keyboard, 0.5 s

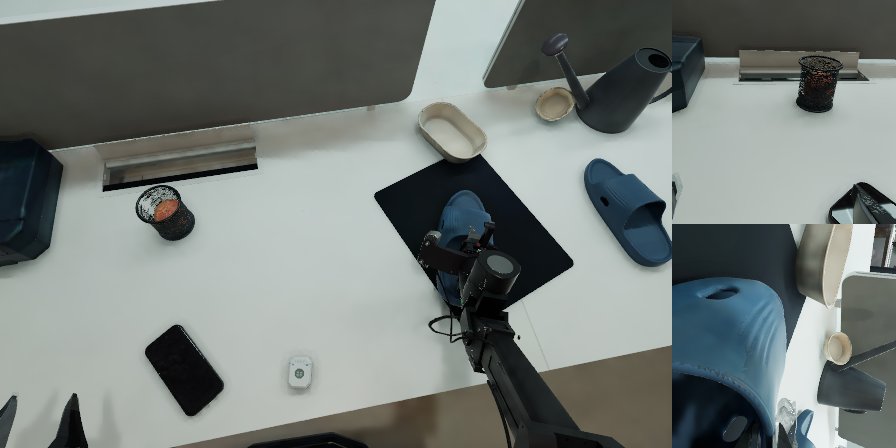R 273 666 281, 21 46 86, 11 -89 45, 5. L -437 607 -19, -3 14 99, 100 -4 4, 87. Camera 761, 0 91 42, 100 0 0

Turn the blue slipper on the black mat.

R> a26 f2 s21 k1 e29 l1 x5
